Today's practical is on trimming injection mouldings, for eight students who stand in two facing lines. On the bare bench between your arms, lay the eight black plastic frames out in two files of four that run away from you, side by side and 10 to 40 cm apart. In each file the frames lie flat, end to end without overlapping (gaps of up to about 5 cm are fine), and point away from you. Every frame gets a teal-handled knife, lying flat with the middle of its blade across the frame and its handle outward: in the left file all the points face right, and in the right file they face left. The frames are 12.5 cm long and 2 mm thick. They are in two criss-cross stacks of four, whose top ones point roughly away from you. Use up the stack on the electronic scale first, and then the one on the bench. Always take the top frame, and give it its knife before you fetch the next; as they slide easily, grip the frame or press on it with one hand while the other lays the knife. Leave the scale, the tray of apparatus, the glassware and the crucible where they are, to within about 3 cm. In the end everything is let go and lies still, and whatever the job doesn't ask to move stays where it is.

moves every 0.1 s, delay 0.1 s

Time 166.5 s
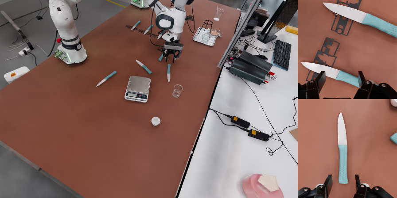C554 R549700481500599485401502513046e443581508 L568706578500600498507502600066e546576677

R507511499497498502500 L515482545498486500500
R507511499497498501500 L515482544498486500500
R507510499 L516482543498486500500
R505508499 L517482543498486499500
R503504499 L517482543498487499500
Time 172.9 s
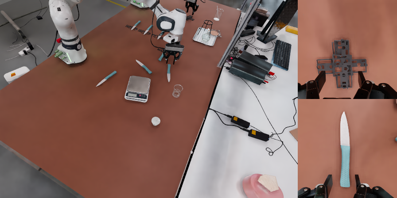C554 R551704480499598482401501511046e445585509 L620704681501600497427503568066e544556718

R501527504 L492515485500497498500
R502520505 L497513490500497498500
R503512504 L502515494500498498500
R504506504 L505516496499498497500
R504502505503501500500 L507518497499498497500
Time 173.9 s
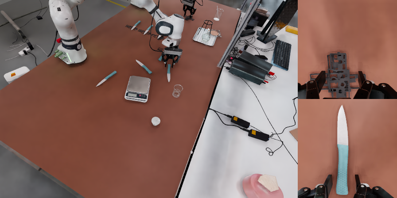C554 R550712480499598480401501510046e447589510 L615710677501600498426502567066e546558716

R504503505503501500500 L507510495
R504503503 L507508495
R504502501 L508507495
R503501500 L508507495
L508507495
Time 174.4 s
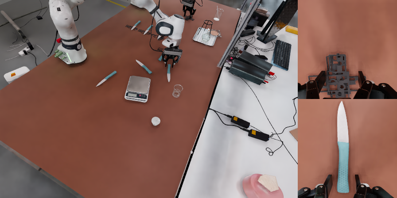C554 R551713481499598483401501511046e447589509 L615712677501600498426502567066e547559715

L506507496
L505506497
R498499501 L504503498
L503501499
L502499499
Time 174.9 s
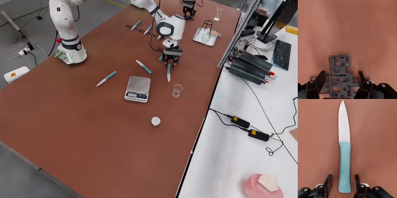C554 R551713481499599483401501512046e448590509 L617714676503600497425504566066e549560715

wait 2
L499499501
L498499501
L498499501
L498499501
L498499501
L498499501
L498499501
R500500499500501500460 L498499501500500501460
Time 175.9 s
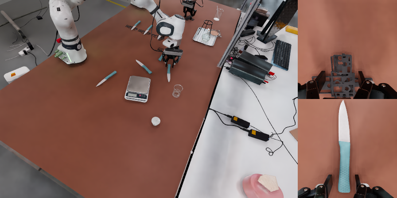C554 R551713481498599483401500511046e448590509 L617714676503600497425504566066e549560715

R500500499500501500460 L498499501500500501460
R500500499500500500460 L498499501500500501460
R500499499499500500468 L498500501500500501460
R500500499499500500477 L497501501500500501460
R500500499499500500478 L497501501500500501460
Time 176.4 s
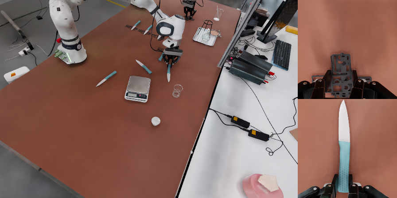C554 R551713481498599483401500511022e448590509 L618713676503600497425504566044e549560715

R500500500499500500478 L497501501500500501460
L497501501
L497501501
L497501501
L497501501
L498501501
L498501501
L498501500
L498501500
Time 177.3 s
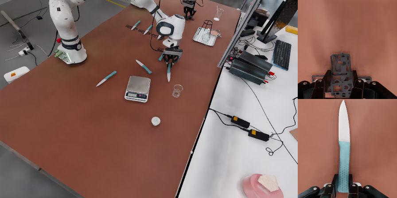C554 R551713481498598483401500511022e448590509 L617713676503600497425504566044e549560715

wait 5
R500496499 L499497500
R500492500 L500493500
R498483501 L499484499
R495474502 L499474497
R489472505501493500490 L494467488500503499490
R483473507502485500490 L490461479500506497490
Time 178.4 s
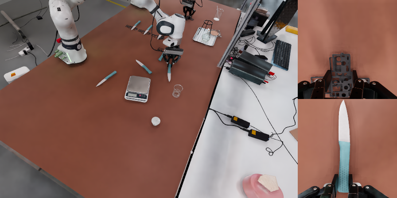C554 R551710481499598481401501510022e447589510 L614712676500600497425502566044e547559716

R476478509502478501490 L484464471501509497490
R473484509503473501490 L480469467501511497490
R472488510503471500490 L478477465501512497490
R471491512504470500490 L477482463500512496490
R470492512504469500490 L477486462500512496490
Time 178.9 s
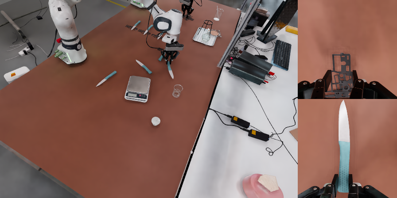C554 R547705482502598480401499485022e443581510 L605704665499600498433501575044e540554714

R470492513504468500490 L478487461500512496490
R471492513504468499490 L480487460499512496490
R472492512504468499490 L481488460499512496490
R472492511504469499490 L482488459499513495490
R473492510504469499490 L482488459499513495490
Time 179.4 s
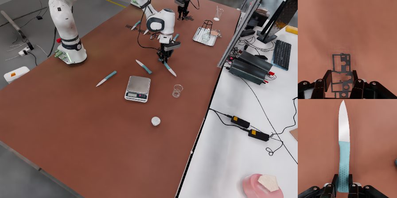C554 R540706484508598482413498451022e438574508 L592704652497600498445501584044e537553710

R473491510504469499490 L482488458499513495490
R474491510503468499490 L483488458499513495490
R474490510503468499490 L483489457499512495490
R474490510503468498490 L482490457499512495490
R475490510503469498490 L482490456499512495490
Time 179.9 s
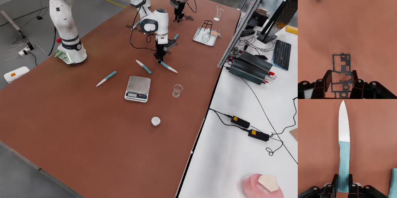C554 R533707487512598487436498423022e434568504 L581703639497600497460501591044e535553706

R475490509503469498490 L482491454499511496490
R475490509503469498490 L482492452499511496490
R475489509502468498490 L483492450499511496490
R476489508502468498490 L483493448499510496490
R476488508502468498490 L482494447498510497490
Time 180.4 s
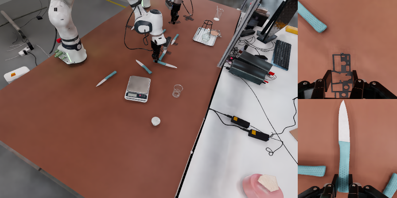C554 R525708489514599494467499406022e431564498 L569702627498600498476501597044e533553702

R476488508502469497490 L482495447498510497490
R477488507502469497490 L482495446498510498490
R477488506502469497490 L482495446498510497490
R477489506501469497490 L482495445498510497490
R478488506501469497490 L481495445498510497490
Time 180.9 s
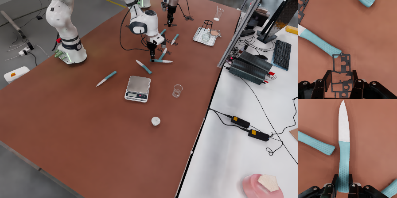C554 R517708492514599502507501400022e428561491 L556702613498600498492502600044e533556696

R478489506501469496490e481486479 L480495445498510498490
R478488507501469496490e481486479 L480496444498510498490
R478488505501469496490 L480496444498510498490
R479488503501470496490 L480497444498510497490
R479488503500470496490 L480497444498510497490
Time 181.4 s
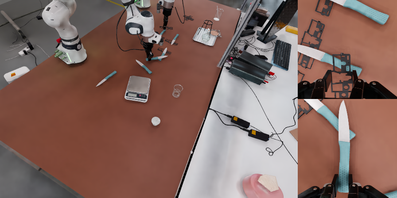C554 R511708495512599508539503408022e425559485 L546702600497600498506502600044e534559690

R480489503500470496490 L480497443498510498490
R479489504500469496490 L479497443498510498490
R479489504500469496490 L480497443498510498490
R479489503500469497490 L480498443498511498490
R478489502499470497490 L479499443498511498490
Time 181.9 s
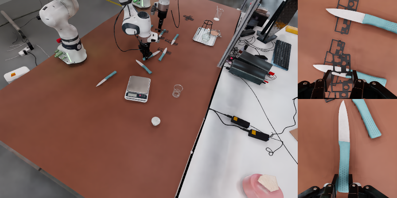C554 R504709498509599514569503427022e423558480 L534701587497600499520502598044e534564682

R478489502499470497490 L479500443497511498490
R480489502499474497490 L479502443497512498490
R481489501499479498490 L479504443498512498490
R484489499499486498490 L479507443498512498490
R487489498498491498490 L479509443498512498490
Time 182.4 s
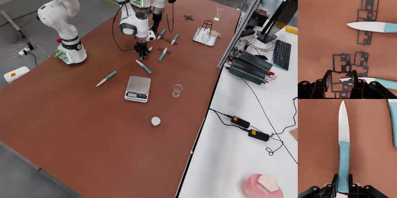C554 R498709500506598517587504451022e420557477 L523702573496600499535502594044e534570673

R490488497498495497490 L481512445497509497490
R492488497498496497490 L484514449497507497490
R495488497498497497490 L492512457498504497490
R497488496498497497490 L497513461498502497490
R498489496499498497490 L502512465498501496490
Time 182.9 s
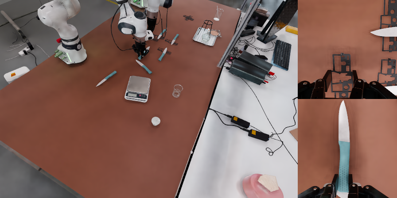C554 R495709501504598517589504454022e419556477 L512705561495600499544503590044e532579664

R499489496499498497490 L504511468497500496490
R499489496499498497490 L504510471498500496490
R499490496499498497490 L505509473498500496490
R499492497 L506508475498500495490
R499495499 L506507476497500495490
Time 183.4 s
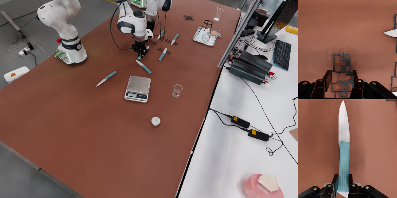C554 R494707500506598516590502456022e417554478 L509708556494600500545503589044e531584660

L506507476497500495490
L506507477497499495490
R502502501 L507506478498499495490
R502502501 L509505480498499495490
R502502501 L510504482498499495490
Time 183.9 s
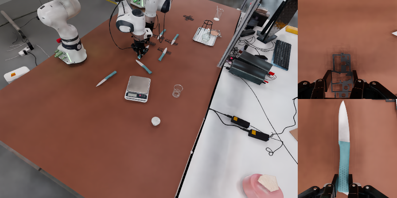C554 R494706499507598516590501456022e415553479 L507710554494600499546503589044e530587658

R502502501 L511503483497499495490
R502502501 L511503484497499495490
R502502501 L511502484497499495490
R502502501 L508502486498499496490
R502502501 L504502489498498498490
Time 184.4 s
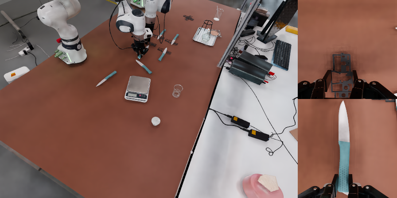C554 R494706499507598516590501456022e416553479 L509710552497600499546503589044e529588657

R502502501 L502501494
R502502501 L501501498
R502502501
R502501501
R502501500
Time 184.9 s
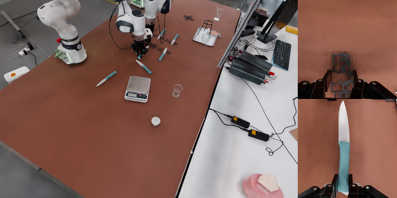C554 R494706499507598516590501456022e416554479 L510711549499600497545503589044e528589656

hold
hold
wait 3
R502501505 L500503501
R505501510 L502506500
R510503522 L502509500
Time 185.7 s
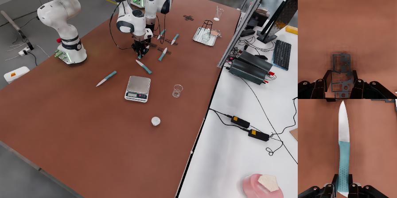C554 R495706500507598517590501456022e417554478 L510711549498600497545503589044e528589656

R515505531 L503510500
R517507536 L502509499
R517508535 L502507499
R515508529499503501490 L502505498
R511506519499503501490 L502504498
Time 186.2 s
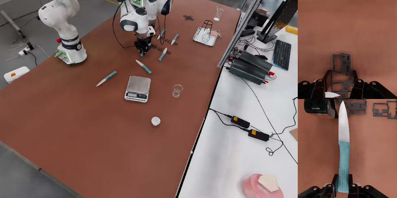C554 R499708510507598517591501458022e421556481 L510713549498600497544503590044e528591655

R508508513498503501490 L501503497
R506509510 L501502497
R505510509 L501502497
R505510509 L501502497
R505509509 L501502497
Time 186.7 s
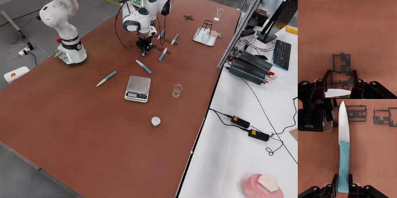C554 R502710515506598517590502457022e425559483 L510714549498600497544503590044e528591655

R505508509 L501502497
R504508509 L501502498
R504507508 L500502499
R503505505
R502503503
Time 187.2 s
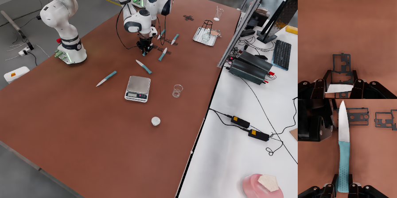C554 R503713517506598517590502457022e428561483 L511714549498600497544504590044e528591655

R500503502
R499503502
R499503502
R499503502
R499503502
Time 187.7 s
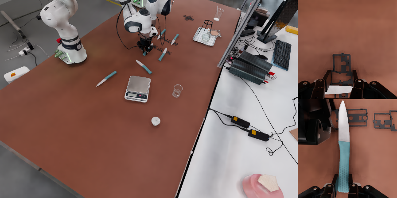C554 R504713517507598516590501457022e428561484 L511714549498600497544504590044e528591655

R498503502
R498503501
R497503501
R497503501
R497503501
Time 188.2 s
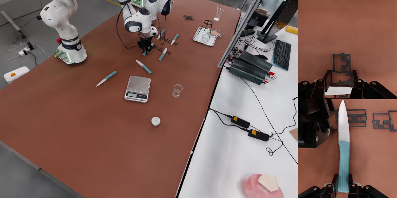C554 R504713518507599515590501455022e428561484 L511714549498600497545504589044e528591655

R497503501
R497500501501500500524
R497497501501500500524 L499501500
R497497501501500500524
R498496500501500500515
R499494500501500500506
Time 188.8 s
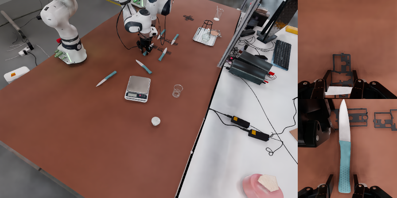C554 R504713518506599516590501455043e428561484 L511714549498600497545504589044e528591655

R500494500
R500494500
R500494500
R500494500
R499494500
R499495499
R499496499
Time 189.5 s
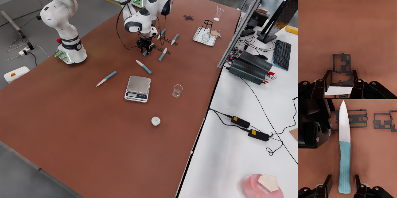C554 R504713518507598516589501455046e428561484 L511714549498600497545504589044e528591655

R498496499
R498497499
R497498499
R496499498
R496500498
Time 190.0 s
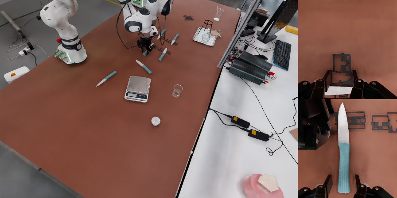C554 R504712518507598517589501455046e428561484 L511714549498600497545504589044e528591655

R496500499
R498500499
hold
hold
hold
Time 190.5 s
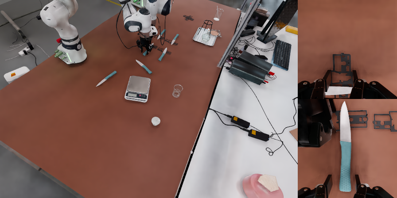C554 R503712518506598516590502456046e427561484 L511714549498600497545504589044e528591655

R500497499 L499497500500501500522
R500493500 L499494500500501500522
R500483499 L500484501500500500522
R499475499 L501474502500500500515
R493468492499500500500 L509465511500493500506
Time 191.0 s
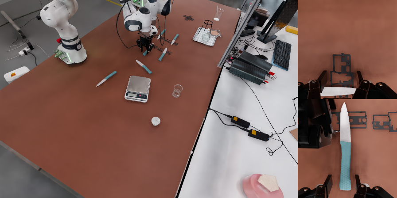C554 R504710518506598517589502455046e426559484 L511714549498600497545504589063e529591656

R487464485498501501500 L516459522501486500500
R478470475497502502500 L524461535502479500500
R472477468496503502500 L528465547502475499500
R468488464496503502500 L528471554502473499500
R466495464496503502500 L528477557502472499500
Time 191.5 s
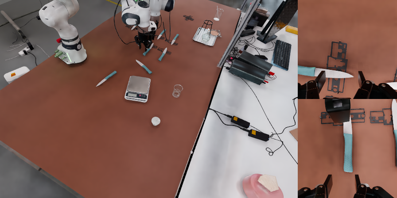C554 R498700511504599514588503454046e415553485 L518707552498600496530505595066e531585660

R466499464497503502500 L528481559502471499500
R467500465497503502500 L529484559502471499500
R469500465497503502500 L529485558501470499500
R470500465497503502500 L529484558501470499500
R470499464496503502500 L529484557501470499500
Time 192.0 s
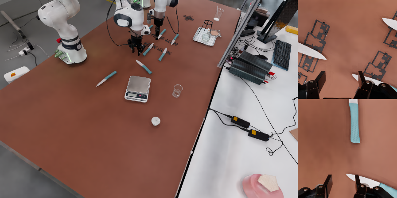C554 R484701497500599510586505449046e407548486 L530705567499600496495504600066e533575669

R470499463496503502500 L529484557501471499500
R471499463496503502500 L528484556501471498500
R471499463497503502500 L528484556501470498500
R472499463497503502500 L527484556500470498500
R472499463497503502500 L526484555500470499500
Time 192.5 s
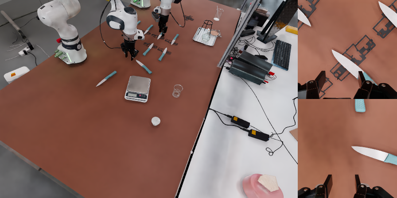C554 R473702485496600507584507446046e401546486 L541705580500600497466503594066e534568676

R472499463497503502500 L526484555500470499500
R472499462496503502500 L526485555501470499500
R472499462496503502500 L526485554501470499500
R472499461496502503500 L526485553500470499500
R473499461496502503500 L525485553500470499500
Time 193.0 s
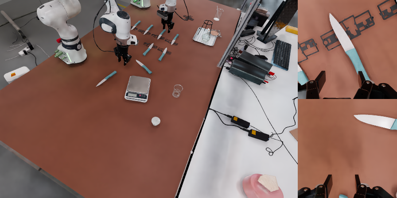C554 R461703472493600505580509441046e397545486 L553705594501600497438502578066e533562683

R474499461496502503500 L525485553500470499500
R478499466496501502500 L524486553500470499500
R481499470496501502500 L524486552500470499500
R486499476497500501500 L523486551500470499500
R489498479497500501500 L523486551500470499500
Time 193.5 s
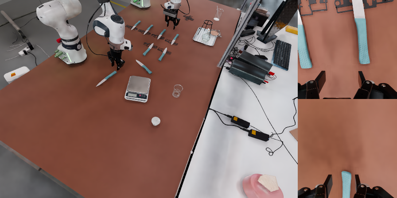C554 R450704461489599503577511438046e394544485 L564705609502600498416502554066e532558689

R493498482 L522486550500470499500
R495498484 L522486550500470499500
R497498487 L522486549500470499500
R498498488 L522487548500470499500
R500498490498498499500 L521487548500470499500
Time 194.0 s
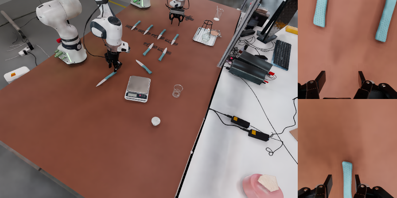C554 R446704457487599502576511437046e393544484 L576704623502600499403503524066e532556694

R502497491498498499500 L521487547499470499500
R503497492498498499500 L520487547499470499500
R504497492498498499500 L520487546499470499500
R504498493498498499500 L520487546499470500500
R504498493 L519487545499470500500
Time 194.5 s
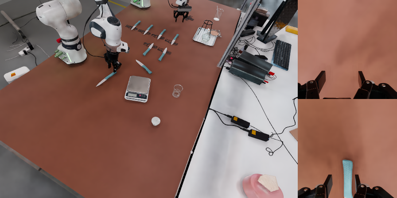C554 R446704456487599502577511437046e392544484 L588704638503600501400503491066e533554699

R504498494 L519488545499469500500
R504499495 L519488544499469500500
R504499497 L519488543499470500500
R504500499 L518488543499470500500
R504500500 L519488542499470500500
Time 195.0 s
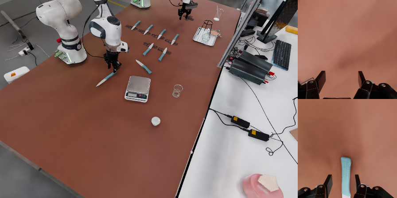C554 R446703454488599501578510438046e392544485 L599704652503600502409503459066e535554702

R503501500 L519489541499470500500
R502501500 L520489540499470500500
L521490538499470500500
L521491535499475500500
L518493531499480501500
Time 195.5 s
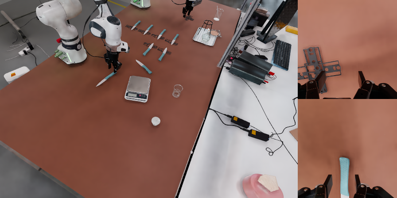C554 R447703454488599500578509438046e392544485 L610704667504600503426504433066e537554706

L512494523499485501500
L508496518499490502500
L506497514499493502500
L504497511499494502500
L503497511499495502500
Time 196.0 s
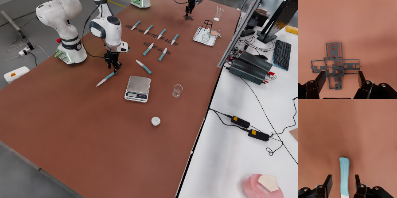C554 R447703454488599500578509438046e392544485 L617704676504600503435505424066e539555708

L502496510499496502500
L502496509499497502500
L502495509499498502500
L501495509499498502500
L500495508499498502500
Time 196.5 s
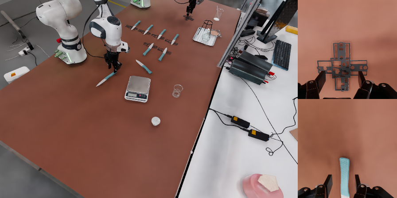C554 R447704454488599500578510438046e392544484 L619705679504600503436505423066e541556708

L499495507499497502500
L498495505499497502500
L496494504499498502500
L495494502499498502500
L495493502499498502500
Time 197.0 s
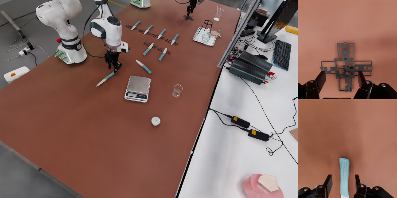C554 R447704454488599501578510438046e392544484 L620705681504600503436505423066e542556708

L495493502499498502500
L495493502499498502500
L494493502499498502500
L495493502
L495494501
L496494500
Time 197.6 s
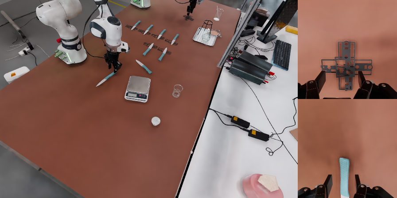C554 R447704454488599501578510438046e392544484 L620705681503600503437504422066e541556709

L496496499
L496498499
L496501500
L497502500
L498502501
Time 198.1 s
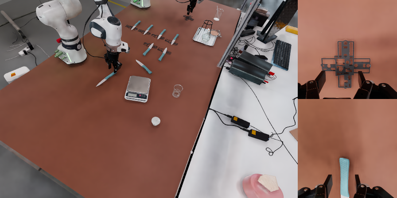C554 R447704454488599501578510438046e392544484 L619703681502600503437503422066e540555709

hold
hold
hold
L502500499
L502500499
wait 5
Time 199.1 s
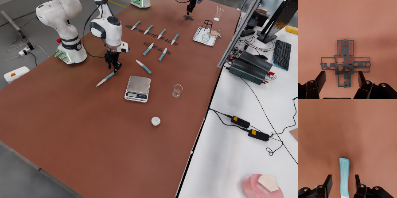C554 R447704454488599501578510438046e393544484 L619703681502600503437503422066e540555709

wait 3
R500509503 L507503494
R500518505 L515505489
R501526507 L522510483
R500530508 L528514480
R500530507 L528517480
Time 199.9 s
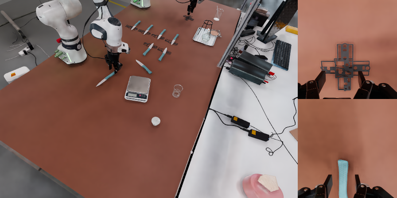C554 R447707455489599499578508438046e395545482 L621703679503600502437504423066e541556709

R500522504 L522516485
R501515502 L516519489
R503508501 L511519492
R503505500 L508519494
R503503500 L507518494
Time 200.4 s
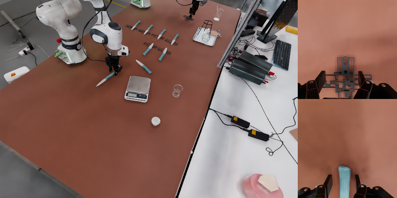C554 R447712456488599500578509438046e401547476 L627707676503600501436503423066e547560707

R502503500 L507517494
R501503500 L508516494
R501503500 L508516494
R500502501 L508515494
L507512494
